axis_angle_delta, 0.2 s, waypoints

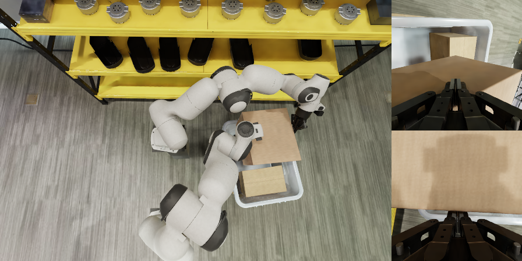R 402 227 528, 20 10 -97, 16 -98 -6, 1. L 696 260 531, -12 -61 -78, 14 -79 60, 1. Camera 125 4 1648, 0 23 -97, 100 -2 0

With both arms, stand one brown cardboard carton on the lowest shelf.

right position: -0.1 -0.2 0.2; gripper: 0.0
left position: -0.2 0.0 0.5; rotation: 0.86 0.01 -0.50 0.4; gripper: 0.0
